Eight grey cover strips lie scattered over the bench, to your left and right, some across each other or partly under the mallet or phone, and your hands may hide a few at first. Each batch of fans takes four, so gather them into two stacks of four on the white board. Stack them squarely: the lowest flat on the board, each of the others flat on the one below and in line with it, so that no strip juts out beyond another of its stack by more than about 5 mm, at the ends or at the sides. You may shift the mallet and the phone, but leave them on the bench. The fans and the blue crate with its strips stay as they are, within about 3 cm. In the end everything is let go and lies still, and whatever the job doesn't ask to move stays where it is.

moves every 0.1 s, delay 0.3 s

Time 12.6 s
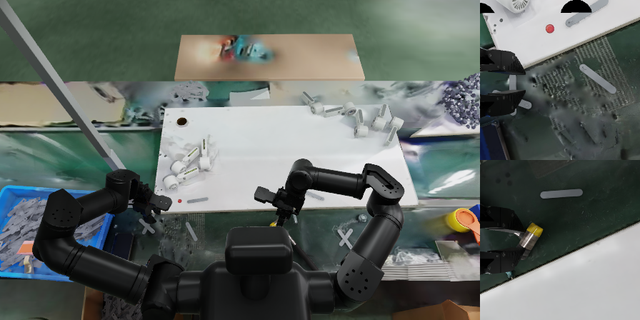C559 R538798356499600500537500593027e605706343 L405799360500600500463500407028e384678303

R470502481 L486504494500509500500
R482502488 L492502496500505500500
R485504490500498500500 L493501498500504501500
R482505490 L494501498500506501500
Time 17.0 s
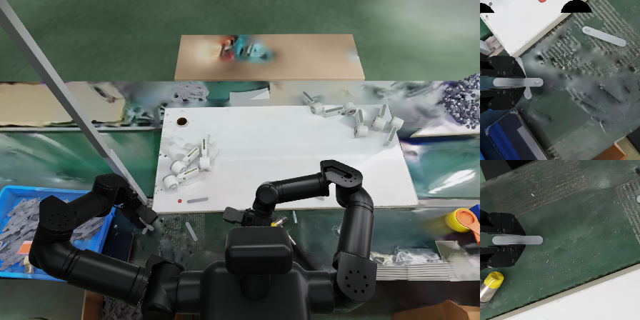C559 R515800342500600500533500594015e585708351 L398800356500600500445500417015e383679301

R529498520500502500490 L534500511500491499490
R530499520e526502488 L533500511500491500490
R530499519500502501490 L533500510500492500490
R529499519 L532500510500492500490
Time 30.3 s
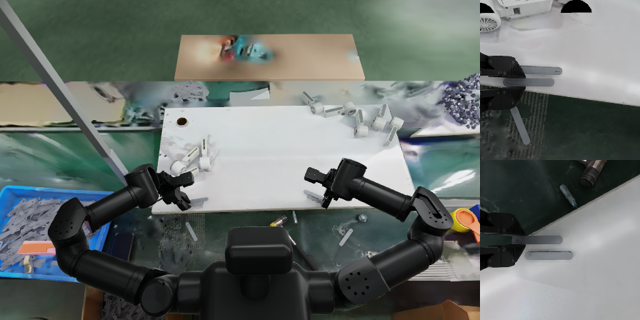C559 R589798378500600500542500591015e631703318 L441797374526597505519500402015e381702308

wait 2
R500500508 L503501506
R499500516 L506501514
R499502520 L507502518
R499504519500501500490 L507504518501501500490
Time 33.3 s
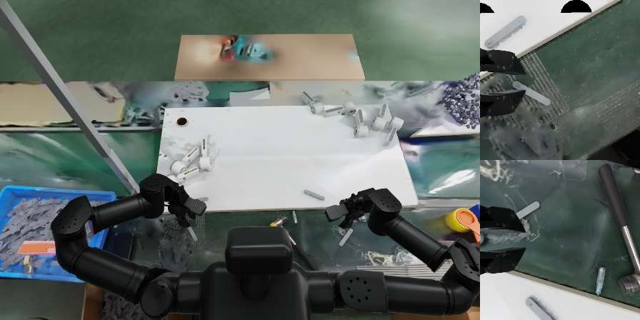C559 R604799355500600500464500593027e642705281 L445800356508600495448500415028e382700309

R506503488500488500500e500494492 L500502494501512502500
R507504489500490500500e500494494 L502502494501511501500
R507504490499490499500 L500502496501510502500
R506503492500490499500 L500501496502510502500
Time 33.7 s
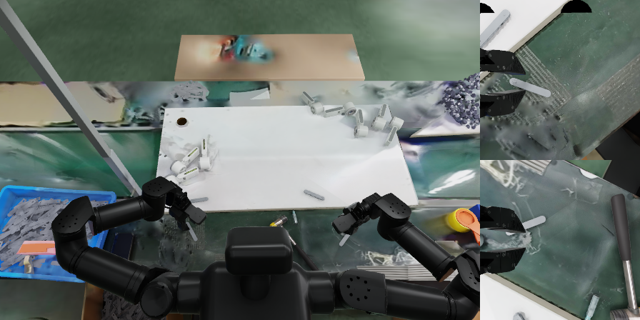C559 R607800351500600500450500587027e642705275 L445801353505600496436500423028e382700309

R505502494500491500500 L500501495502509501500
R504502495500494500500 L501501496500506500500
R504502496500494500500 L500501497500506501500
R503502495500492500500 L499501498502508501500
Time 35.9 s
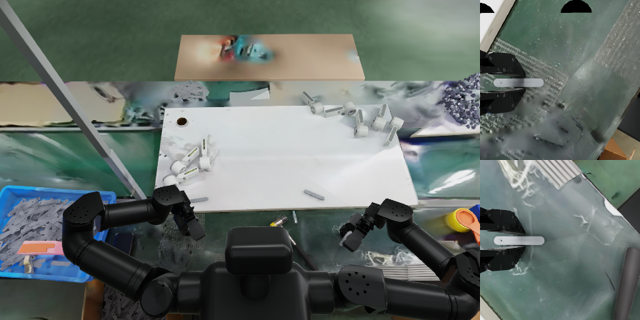C559 R611810345500600500425500566015e642704277 L445810350500600500415500447015e385700314

R499486498499500500492 L500486500500499500492
R499477502500506500490 L502478501500495500490
R497472505501511500490 L503473504501491499490
R491476513501515500490 L504476512501487499490
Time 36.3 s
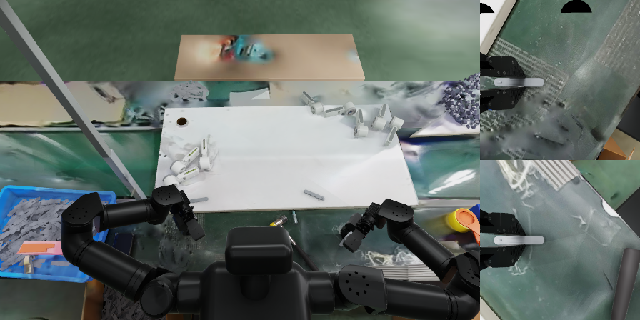C559 R611808344500600499425501566015e642704275 L444808349499600499416499446015e384700313

R485481520501516500490 L505481519501484499490
R480490524501516500490 L505489524501484500490
R478496526501517501490 L504495526501484500490
R477499524500516501490 L504498524501484500490
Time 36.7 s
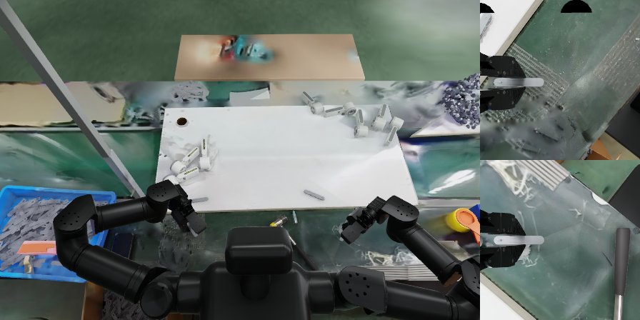C559 R608798348501600499440501580015e642703275 L446799352500600499427499432015e383698311

R478499524500516500490 L503499523501483500490
R478500524500516500490 L503499521501483500490
R478500524500516500490 L503499519501484500490
R479499523500516500490 L503499517501484500490
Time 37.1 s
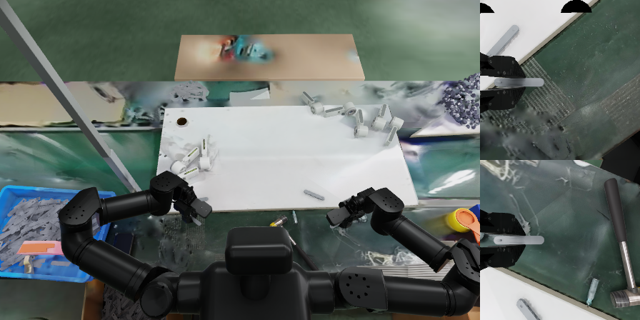C559 R601797359500600500464500593015e641703285 L447798362500600499446500416015e386697316

R479499522500516500490 L503499516500484500490
R481499523500517500490 L503499513500484500490
R482499523500517500490 L502500512501484500490
R489499513500509500490e492507519 L502500507501491500490
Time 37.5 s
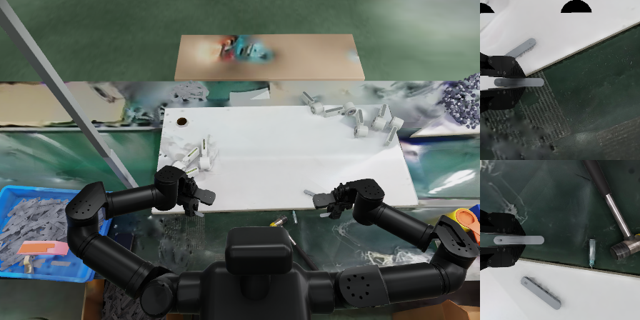C559 R592798368500600500488500599015e638703300 L448798368500600499468499405015e389697320

R491499511500508500490e493510516 L502499506501491500490
R490502510499513500490 L501499506500488500490
R489500511500510500490 L501499506500490500490
R491500510500509500490 L501499506501491500490
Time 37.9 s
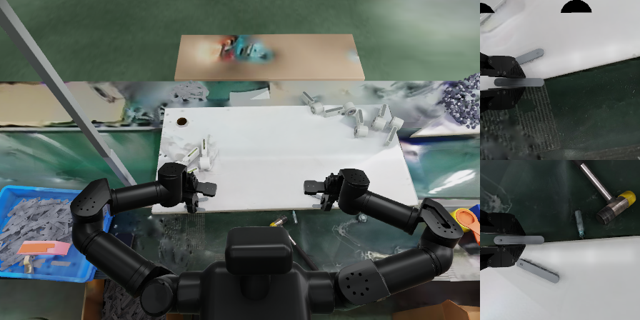C559 R588797375500600500508500600015e634704311 L448798371500600500486500401015e391698323

R494500508500511500490 L502499505501490500490
R493500507500509500490 L502499505500491500490
R495500505500507500490 L501499504500494500490
R495500504500506500490 L500499504501494500490
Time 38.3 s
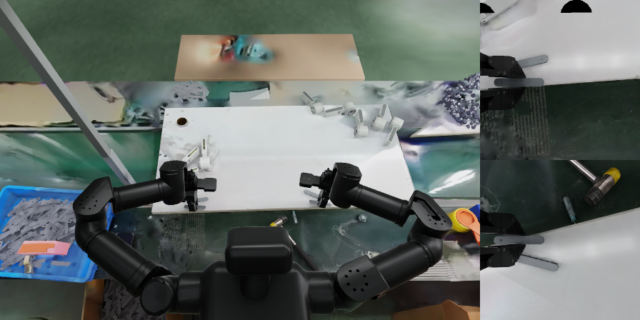C559 R584797379500600500523500597015e631706318 L448798373500600500501500400015e393699325

R496500504500507501490 L501500503501493500490
R496500504499507501490 L501500504500493500490
R496500504499507500490 L501499504500493500490
R495500504500507500490 L501499504501494500490
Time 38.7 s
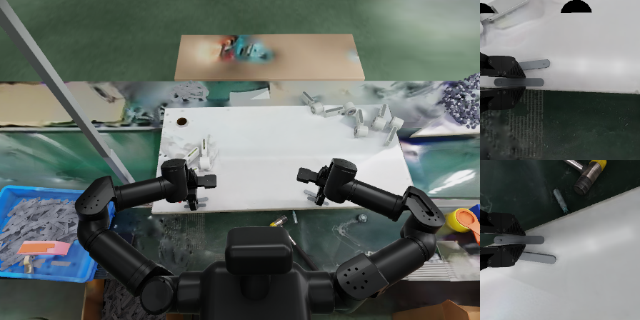C559 R582797381500600501533499594015e628708322 L448798374500600500511500401015e394701326

R497500502500504500490 L501499502501497500490
hold
hold
hold
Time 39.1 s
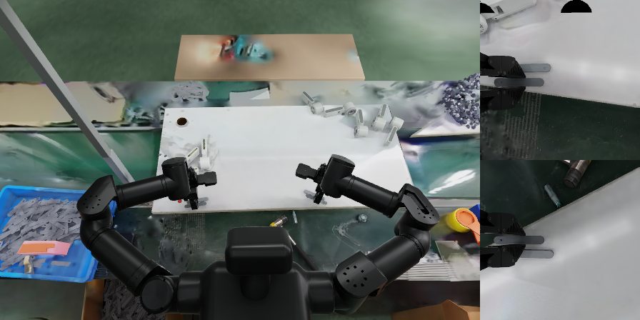C559 R581797383500600500541500591015e626709324 L448798375500600500518500402015e394702327

R499501506 L501500508
R499501514 L502500514
R499502519 L502503517
R500504519 L501505517
R500505512 L500506510
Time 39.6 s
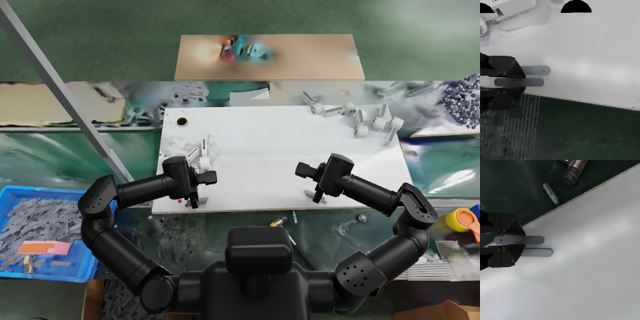C559 R581798385500600500541500591015e624710326 L449798378500600500518500402015e396702328

R500505505 L499506505
R500505501 L499506501
R500506500 L499505500
R500504500 L499504500
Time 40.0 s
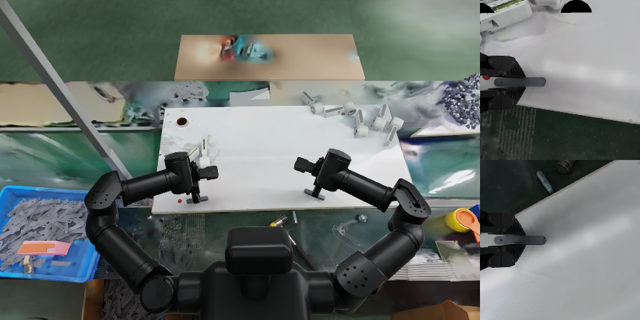C559 R581799390500600500542500591015e622710328 L450800382500600500518500402015e398702330

R499503499e500495501 L499503500
R500501499500500500514e500494502 L500501500500500500514
R501499501500500500514 L500500500500500500514
R500492501500500500511 L500493500500500500511
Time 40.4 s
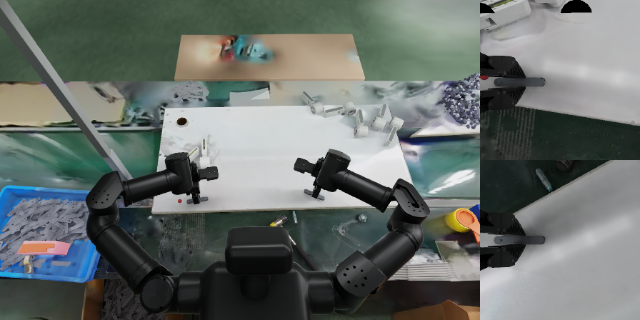C559 R581801390500600500542500591015e622710329 L449801383500600500518500402015e398703331

R500486500500500500505 L500486500500500500505
R510478496501500500514 L488478498500500500514
R522474490500500500513 L476474496500500500513
R530471487500500500520 L469472497500500500519
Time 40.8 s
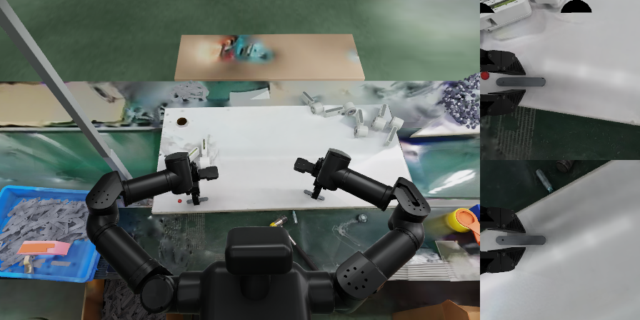C559 R581798390500600500542500591027e623707327 L449799382500600500519500402027e397701329

R529469488501500500514 L470471496500500500513
R518481493501500500509 L481483498501500500508
R505494499 L495494499
R499500499
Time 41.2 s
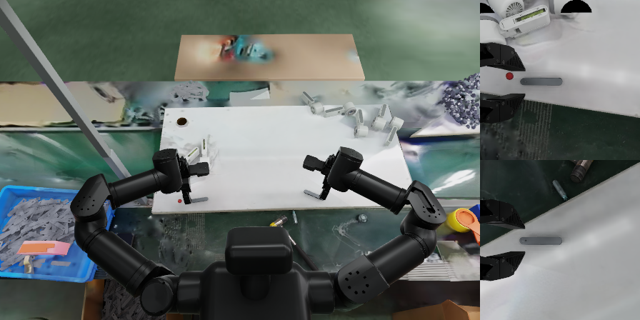C559 R591788385500600499542501591047e628702322 L438788380500600499519499402047e392697324

hold
hold
hold
hold
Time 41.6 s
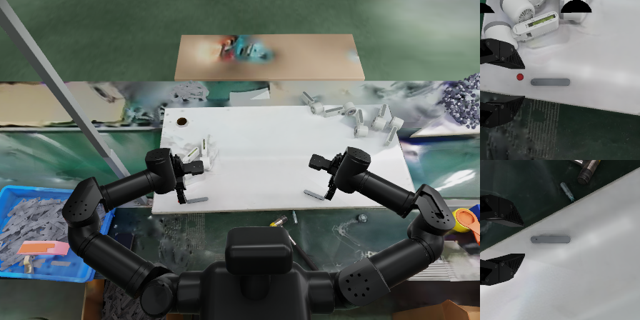C559 R592786385500600500542500591049e630701319 L437786380500600500518500402049e390695321

hold
hold
hold
hold
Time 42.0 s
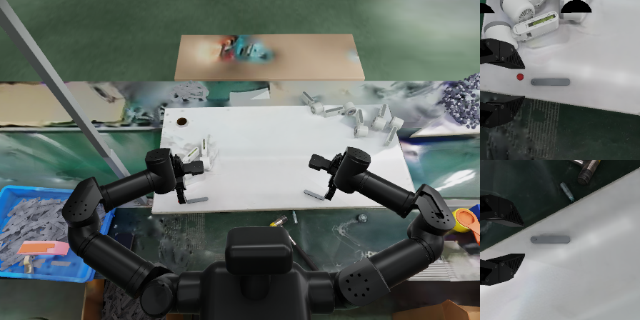C559 R592786385500600500541500591049e630701319 L437786380500600500518500402049e390695321

hold
hold
hold
hold
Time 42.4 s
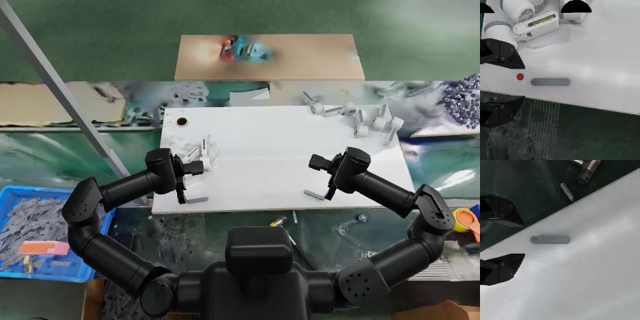C559 R592786385500600500541500591049e630700319 L437786380500600500518500402049e390695321

hold
hold
hold
hold
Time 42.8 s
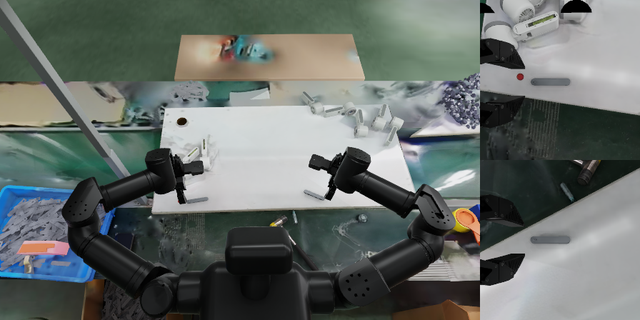C559 R592786385500600500541500591049e630700319 L437786380500600500518500402049e390695321

done
